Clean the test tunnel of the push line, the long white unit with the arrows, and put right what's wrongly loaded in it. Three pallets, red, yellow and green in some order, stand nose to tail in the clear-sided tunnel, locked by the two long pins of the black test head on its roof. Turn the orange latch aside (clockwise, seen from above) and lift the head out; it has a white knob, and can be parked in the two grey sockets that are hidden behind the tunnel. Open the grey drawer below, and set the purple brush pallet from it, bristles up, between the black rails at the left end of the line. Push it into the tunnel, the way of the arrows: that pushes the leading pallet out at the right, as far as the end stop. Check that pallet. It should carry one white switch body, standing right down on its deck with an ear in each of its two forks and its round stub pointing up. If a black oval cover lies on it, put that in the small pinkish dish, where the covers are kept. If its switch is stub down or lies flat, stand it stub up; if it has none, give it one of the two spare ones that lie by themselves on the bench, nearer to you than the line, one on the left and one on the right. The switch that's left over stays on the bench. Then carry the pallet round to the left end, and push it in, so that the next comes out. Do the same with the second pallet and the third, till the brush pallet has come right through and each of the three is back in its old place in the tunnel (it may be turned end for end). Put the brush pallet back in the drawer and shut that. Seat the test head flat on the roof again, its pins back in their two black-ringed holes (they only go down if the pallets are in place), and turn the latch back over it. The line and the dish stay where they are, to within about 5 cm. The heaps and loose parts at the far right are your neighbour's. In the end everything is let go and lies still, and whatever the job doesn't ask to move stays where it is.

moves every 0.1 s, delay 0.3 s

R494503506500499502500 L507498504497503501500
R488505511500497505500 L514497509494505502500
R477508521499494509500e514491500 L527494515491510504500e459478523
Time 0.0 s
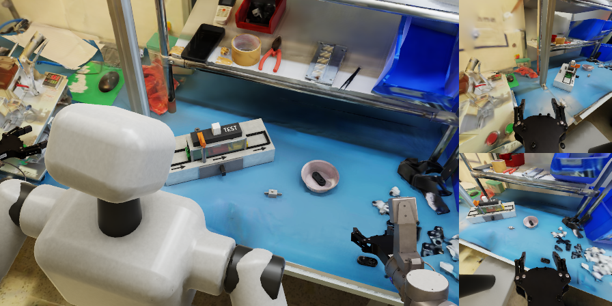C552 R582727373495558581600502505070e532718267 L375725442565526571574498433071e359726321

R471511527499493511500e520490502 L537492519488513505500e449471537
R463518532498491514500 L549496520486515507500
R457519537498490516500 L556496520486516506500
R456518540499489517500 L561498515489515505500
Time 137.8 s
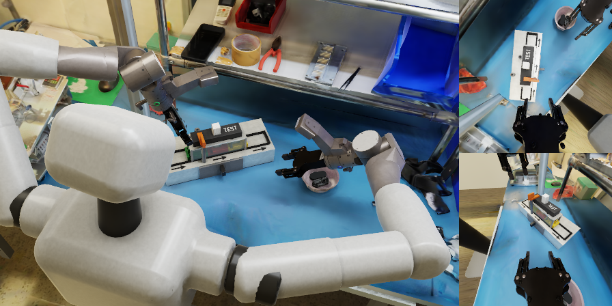C552 R536748435427561529537500593050e582682339 L472726443529595512541499409055e381636414

L498502500
L497502500
L497502500
L498502500
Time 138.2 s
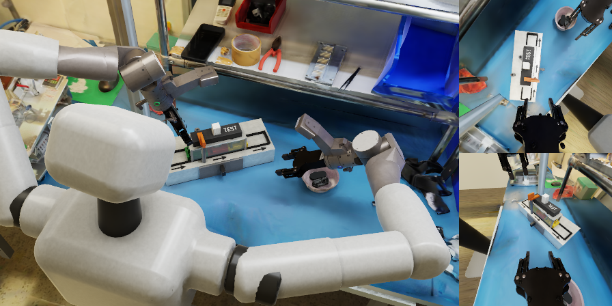C552 R536748435427561529537500593050e582682339 L472726443529595513541500409055e381636414

L498502499
L498501499
L498502500
L498502500
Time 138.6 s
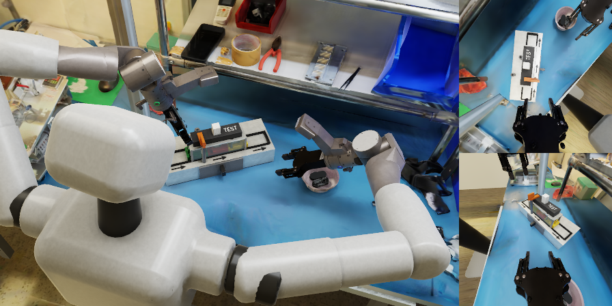C552 R536748435427561529537500593050e582682339 L472726443529595513541500409055e381636414

L498502500
L498502499
L497502499
L498501499
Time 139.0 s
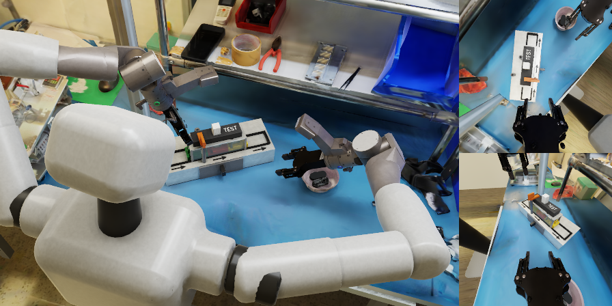C552 R536748435427561529537500593050e582682339 L472726443529595513541500409055e381636414

L498501500
hold
hold
hold
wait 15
done
